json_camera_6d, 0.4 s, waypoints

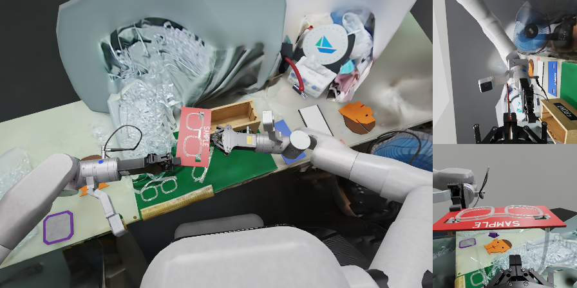R -21 -16 685, -99 -8 -7, 5 -90 43, 0. L -98 45 587, 98 -11 16, -10 42 90, 3. Camera 844, 0 -37 -93
{"right": {"position": [-0.021, -0.016, 0.685], "rotation": [0.103, -0.423, -0.900, 0.045, -0.902, 0.429], "gripper": 0.000}, "left": {"position": [-0.098, 0.045, 0.587], "rotation": [0.165, 0.903, -0.397, -0.104, 0.416, 0.903], "gripper": 0.003}}

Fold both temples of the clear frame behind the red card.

{"right": {"position": [-0.026, -0.063, 0.714], "rotation": [0.104, -0.416, -0.903, 0.048, -0.905, 0.423], "gripper": 0.000}, "left": {"position": [-0.098, 0.045, 0.587], "rotation": [0.166, 0.903, -0.397, -0.104, 0.416, 0.903], "gripper": 0.000}}
